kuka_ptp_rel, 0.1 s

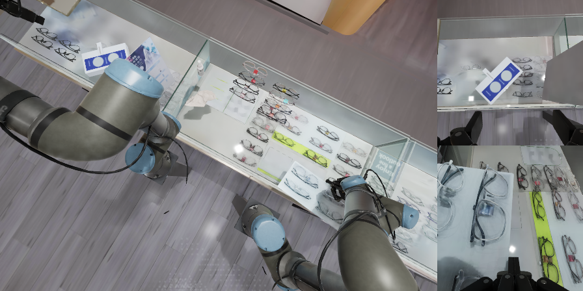R joints -124 -105 -128 -51 121 -126, 323 -489 220, 13 57 -81, 99 -8 11, 0. L joints -2 -84 -78 -106 72 88, 232 710 656, 34 0 -94, 0 -100 0, 88. Camera 82 -25 1207, 14 8 -99, 49 -87 0

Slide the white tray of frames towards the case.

R: PTP_REL {A1 -0.01, A2 -0.06, A3 -0.02, A4 0.05, A5 0.00, A6 -0.01}
R: GRIP(0.3)
